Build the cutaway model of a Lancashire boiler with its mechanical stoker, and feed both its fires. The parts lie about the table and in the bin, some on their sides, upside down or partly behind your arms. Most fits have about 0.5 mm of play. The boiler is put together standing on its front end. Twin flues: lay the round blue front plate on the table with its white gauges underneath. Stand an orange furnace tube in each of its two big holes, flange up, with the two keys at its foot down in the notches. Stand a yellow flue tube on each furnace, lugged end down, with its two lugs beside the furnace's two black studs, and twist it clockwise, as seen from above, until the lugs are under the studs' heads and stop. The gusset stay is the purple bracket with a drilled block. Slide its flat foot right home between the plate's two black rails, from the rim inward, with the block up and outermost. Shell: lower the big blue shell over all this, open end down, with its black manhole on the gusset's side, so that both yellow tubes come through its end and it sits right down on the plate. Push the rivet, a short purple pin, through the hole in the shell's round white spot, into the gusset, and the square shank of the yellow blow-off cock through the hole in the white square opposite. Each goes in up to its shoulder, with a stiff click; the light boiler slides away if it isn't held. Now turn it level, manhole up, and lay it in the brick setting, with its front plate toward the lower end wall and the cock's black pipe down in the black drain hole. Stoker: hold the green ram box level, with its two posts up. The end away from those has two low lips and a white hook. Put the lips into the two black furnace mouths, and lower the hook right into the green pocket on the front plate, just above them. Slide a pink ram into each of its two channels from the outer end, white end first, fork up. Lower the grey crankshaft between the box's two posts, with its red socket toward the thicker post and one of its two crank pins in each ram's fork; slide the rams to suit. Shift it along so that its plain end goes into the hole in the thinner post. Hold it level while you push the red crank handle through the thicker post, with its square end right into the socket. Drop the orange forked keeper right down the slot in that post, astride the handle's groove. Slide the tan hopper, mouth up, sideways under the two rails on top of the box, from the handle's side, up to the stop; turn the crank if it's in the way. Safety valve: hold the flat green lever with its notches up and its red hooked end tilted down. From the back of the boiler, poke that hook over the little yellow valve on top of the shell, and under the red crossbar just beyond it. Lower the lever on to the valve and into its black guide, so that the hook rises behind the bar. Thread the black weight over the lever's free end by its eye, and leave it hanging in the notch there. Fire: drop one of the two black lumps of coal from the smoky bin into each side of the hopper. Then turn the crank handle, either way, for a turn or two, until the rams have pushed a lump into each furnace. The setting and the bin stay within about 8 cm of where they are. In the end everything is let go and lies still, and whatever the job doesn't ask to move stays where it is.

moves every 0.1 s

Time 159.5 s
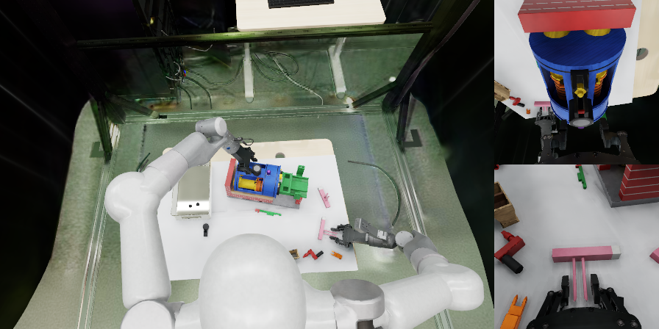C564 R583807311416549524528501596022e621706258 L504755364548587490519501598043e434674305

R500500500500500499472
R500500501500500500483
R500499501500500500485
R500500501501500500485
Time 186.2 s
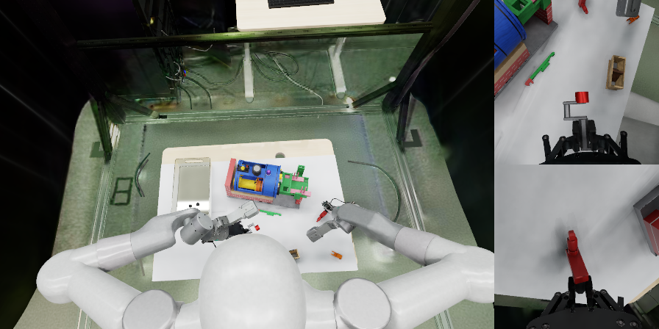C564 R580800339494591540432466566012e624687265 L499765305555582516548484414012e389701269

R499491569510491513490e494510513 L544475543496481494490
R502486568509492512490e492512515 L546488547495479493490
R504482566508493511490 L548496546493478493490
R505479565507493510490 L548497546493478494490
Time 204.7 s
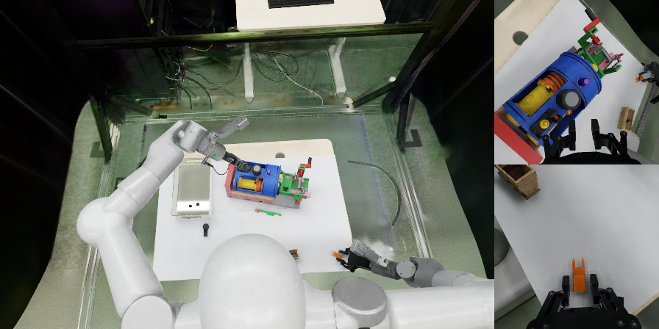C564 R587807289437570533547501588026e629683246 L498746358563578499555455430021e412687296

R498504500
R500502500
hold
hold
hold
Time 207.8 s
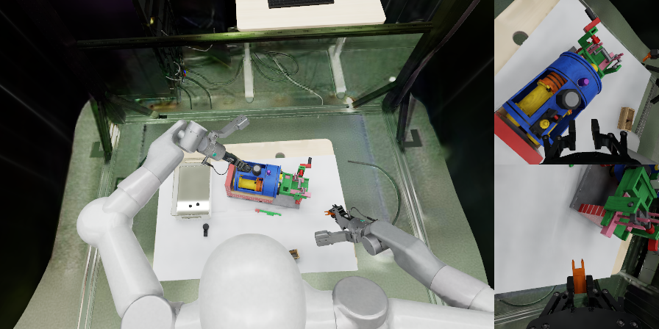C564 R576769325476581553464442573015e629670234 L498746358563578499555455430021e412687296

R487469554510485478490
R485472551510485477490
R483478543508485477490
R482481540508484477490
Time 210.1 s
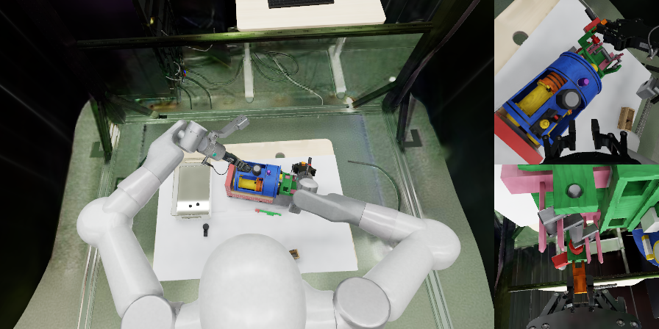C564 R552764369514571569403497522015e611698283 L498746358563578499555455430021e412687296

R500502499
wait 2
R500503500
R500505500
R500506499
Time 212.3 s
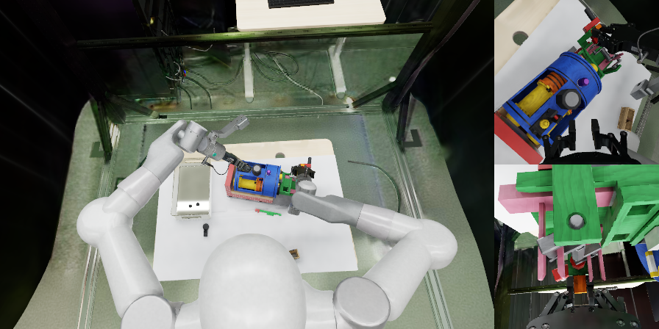C564 R552768369514571569403497522015e610699283 L498746358563578499555455430021e412687296

R500500500500499500510
R500500499499500499508
hold
hold
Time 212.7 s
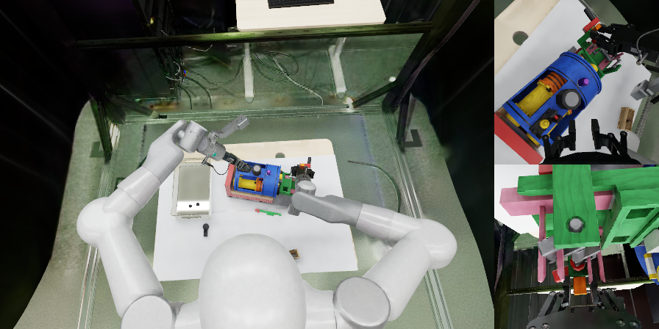C564 R552769369514571569402498522024e610699283 L498746358563578499555455430021e412687296

hold
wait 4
R499492493
R497485486
R493483479498498501500
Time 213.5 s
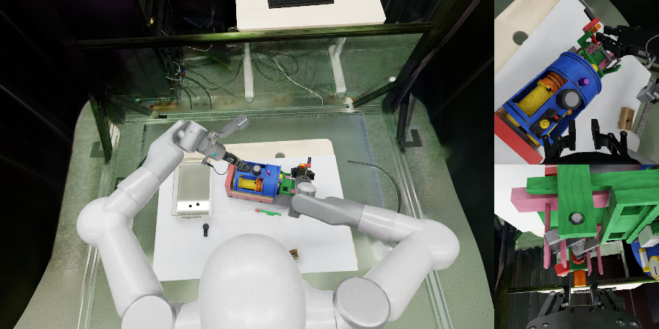C564 R551765365514572568402499522024e611698283 L498746358563578499555455430021e412687296

R489485476496497501500
R480491464488492500500
R470497453481488500500
R470496446480488499500
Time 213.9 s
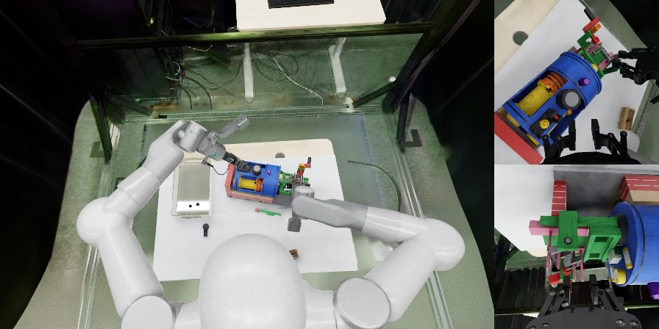C564 R543764348508585552401503510024e612695283 L498746358563578499555455430021e412687296

R472496442481488499500e496480511
R474499438482488500500e496471513
R478500438483488499500
R481514440484489499500
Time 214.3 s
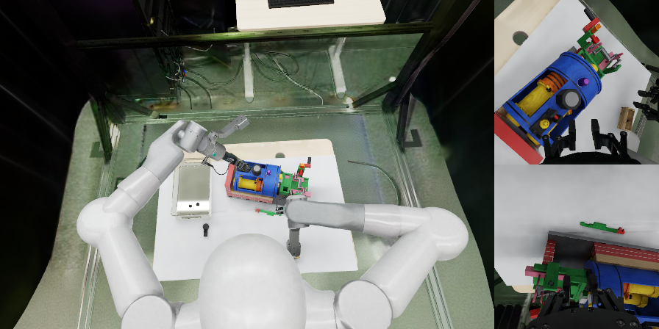C564 R533765322502596528400504493024e610688288 L498746358563578499555455430021e412687296

R484527443485490500500
R488543444486492500500e489506510
R490550447488493500500e485508513
R494551452490494498500
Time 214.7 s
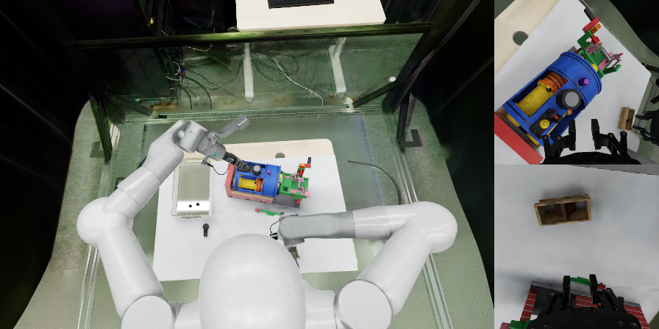C564 R528781301500599511402502481024e606690291 L498746358563578499555455430021e412687296

R494551452489495499500
R494541460491496500500
R496531470493497499500e485509510
R498516485496498500500e489500509
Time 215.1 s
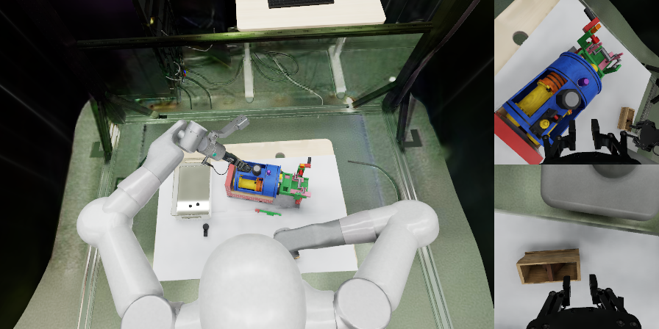C564 R526796287500600500403500476024e600697294 L498746358563578499555455430021e412687296

R501505496
R501500501
hold
hold
R500507500
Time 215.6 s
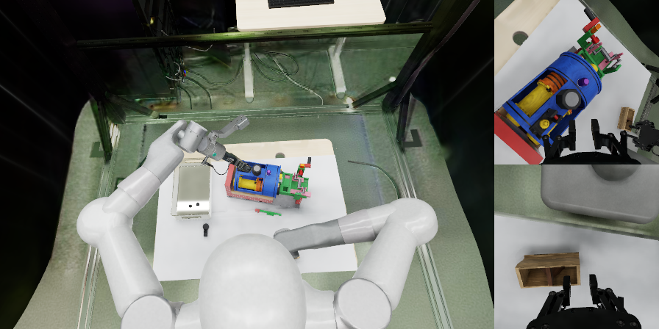C564 R526797287500600500403500475024e599696295 L498746358563578499555455430021e412687296

R500513500
R501514498
R501511497e492499506
R500509498e491497507
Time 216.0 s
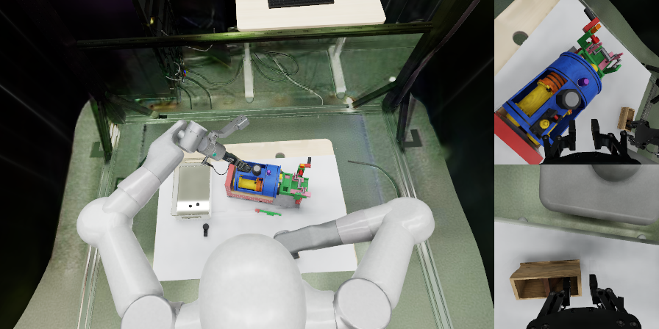C564 R526802286500600499403500475024e598697296 L498746358563578499555455430021e412687296

R500508501
R500508500
R500508499
R500508499
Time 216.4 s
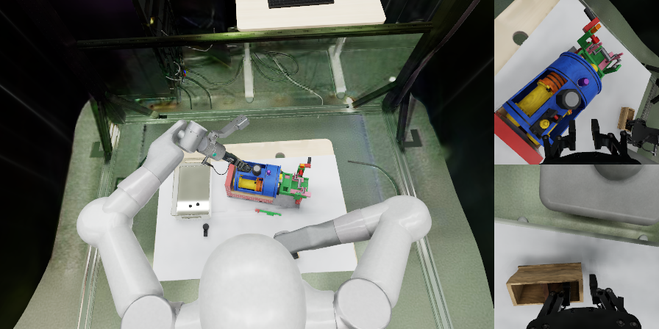C564 R527805287500600500403500475024e596698297 L498746358563578499555455430021e412687296

R499505499e494499504
R499502499e495498504
hold
hold
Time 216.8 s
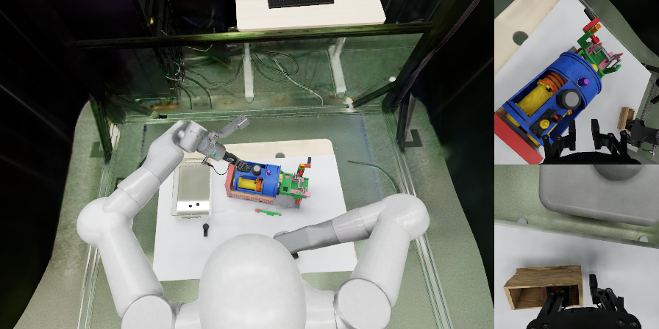C564 R526806286500600499403500475024e595697297 L498746358563578499555455430021e412687296

hold
hold
R500500500500500500476
R500500500500500500476
R500500500500500500486
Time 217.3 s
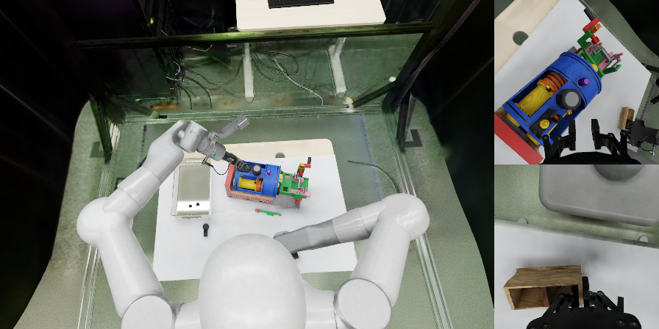C564 R526806287500600499403500475004e595697298 L498746358563578499555455430021e412687296

hold
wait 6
R500489499
R500478499
R500470505
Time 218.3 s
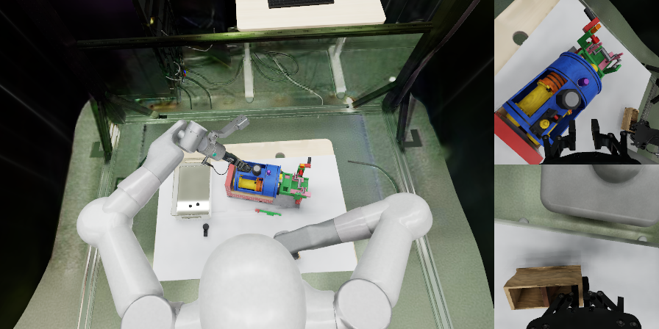C564 R527800286501600499403500475004e596694298 L498746358563578499555455430021e412687296

R500468509
R501457518501497500496e507466502
R501448526501495500496e508457501
R502440536503495500496
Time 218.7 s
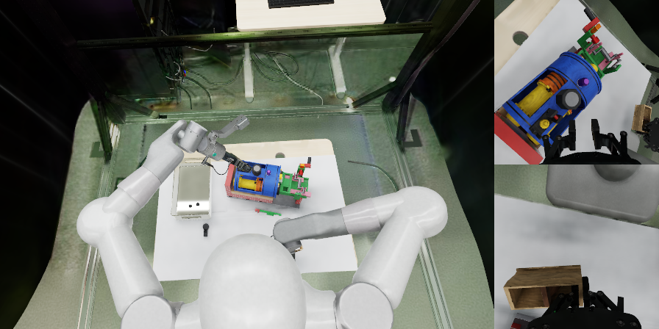C564 R527783292502600497404501471004e600682297 L498746358563578499555455430021e412687296

R503436536503495501496
R503436539503494501496
R503437541502493501496e505453489
R505450553502488501496e498459493
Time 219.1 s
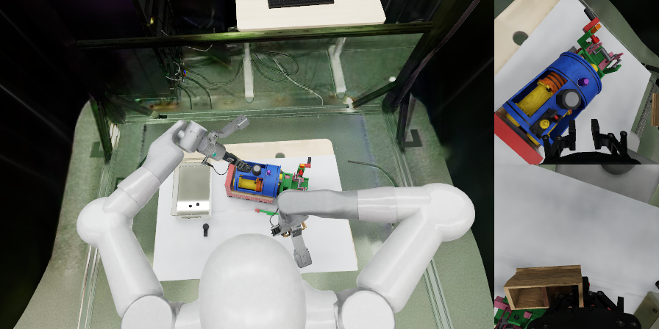C564 R529759306501600497408499460004e603667294 L498746358563578499555455430021e412687296

R509462564503483500496
R511480566502480499496
R509492566502478500496
R509499557500480500496
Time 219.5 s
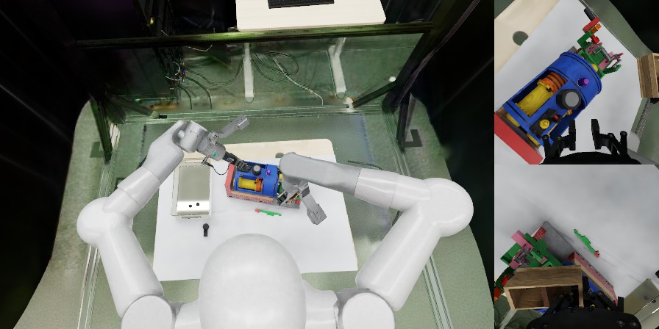C564 R532752331501600501424501435004e599662296 L498746358563578499555455430021e412687296

R507501548499483501496
R510498545500484499496
R513497547500483498496e466471509
R514496545499483497496e469480510
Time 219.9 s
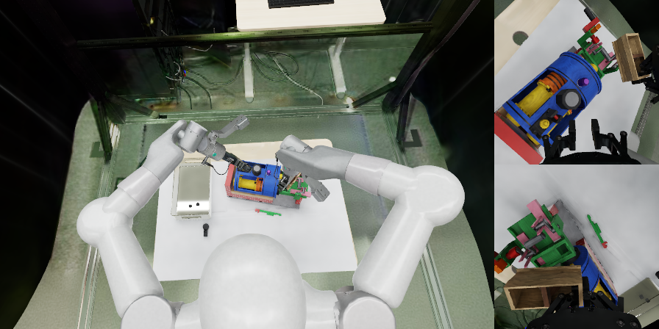C564 R533753345499600501437500422004e590655299 L498746358563578499555455430021e412687296

R514496544499483497496e468484510
R513499543499483498496e468488510
R513502541500483498496e469495511
R513512541500481498496
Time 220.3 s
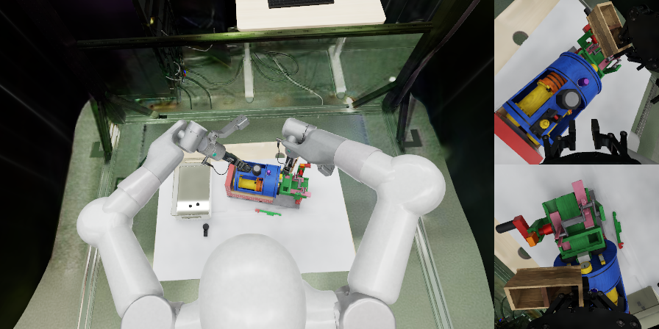C564 R536753361500600501457501409004e580653303 L498746358563578499555455430021e412687296

R510522539500480499496
R508539520500484499496
R506550502500489499496e503538510
R502544493499494499496e510536506
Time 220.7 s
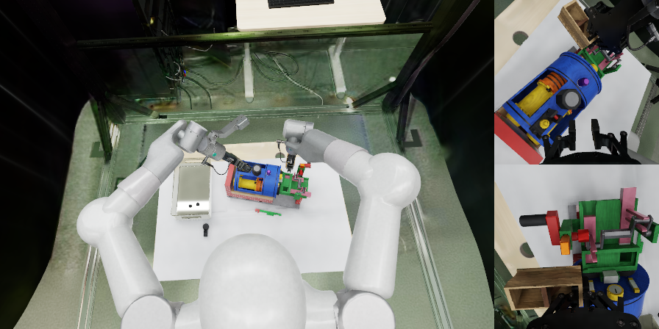C564 R539768368502600501478502402004e574661307 L498746358563578499555455430021e412687296

R498533494
R498515499
R500506500
hold
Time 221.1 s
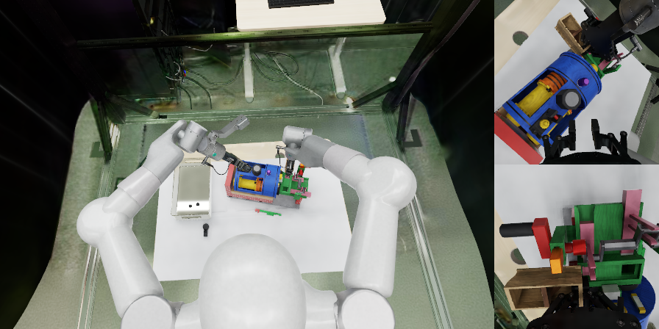C564 R539774367502600500478501402004e575667308 L498746358563578499555455430021e412687296

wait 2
R498503500
R498505498
R499504498
R499502495e509507498
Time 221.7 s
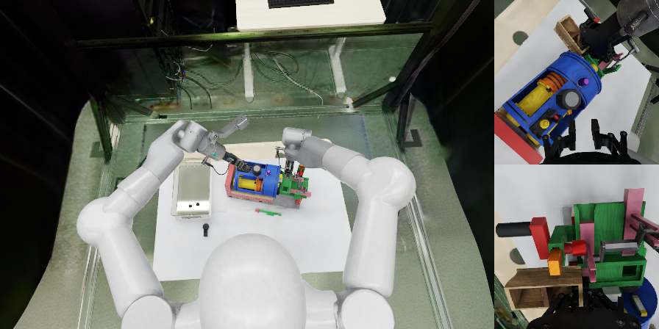C564 R539775367502600501479502402004e576668308 L498746358563578499555455430021e412687296

R498500493e511506498
R497501490
R498500492
R498500495
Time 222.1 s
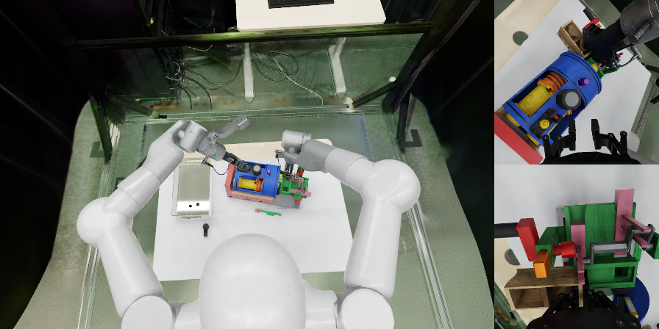C564 R538776364502600501478501402004e578670308 L498746358563578499555455430021e412687296

R499499498
hold
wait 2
R498499493
R497499488501499501496
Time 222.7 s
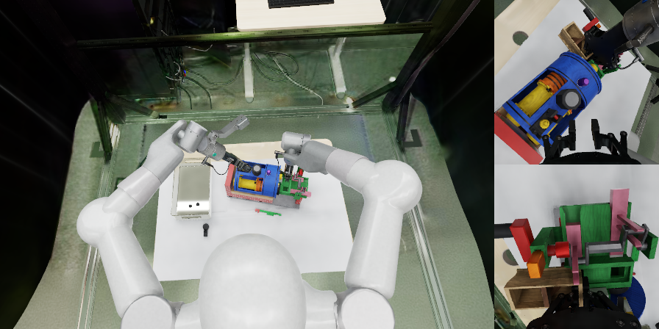C564 R538776362502600501478502402004e580669307 L498746358563578499555455430021e412687296

R496499483
R496499481
R496499481
R496499482
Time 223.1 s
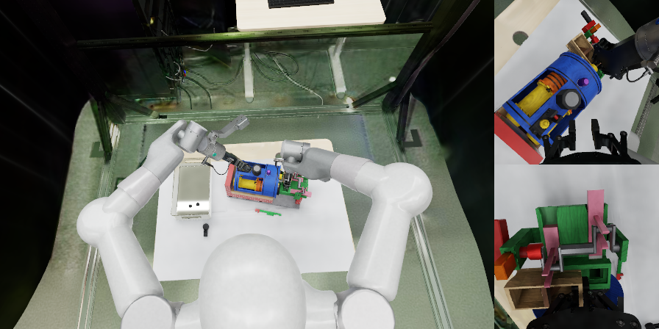C564 R536775354501600502479502402004e584668305 L498746358563578499555455430021e412687296

R497499487
R497499490
R498499491
R498499491
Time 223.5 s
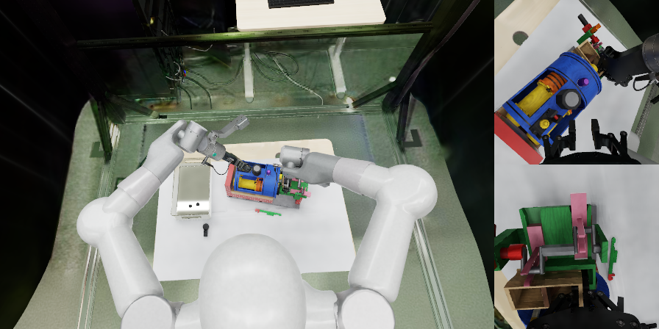C564 R535776350501600502479502402004e587668304 L498746358563578499555455430021e412687296

R498499493
R498500495
R498500494e498494500
R498500493e498493500
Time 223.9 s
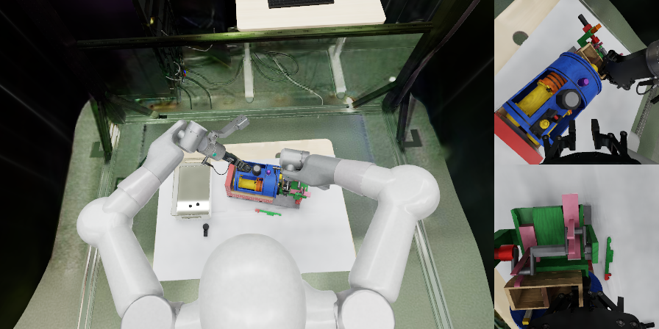C564 R535776348501600502478502402004e587667304 L498746358563578499555455430021e412687296

R499499494
R499500497
hold
hold
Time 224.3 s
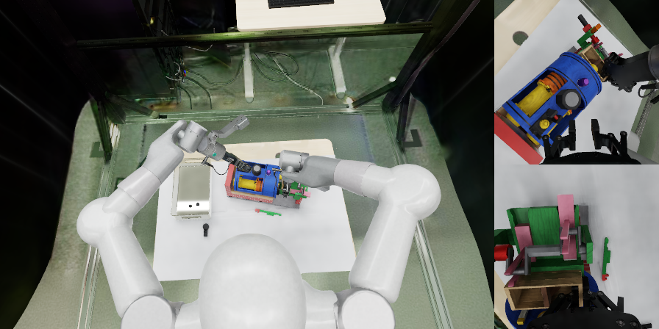C564 R535776347501600502479502402004e587666304 L498746358563578499555455430021e412687296

hold
R500500499499500500514
R500500500499500500509
R500500500500500500507
hold
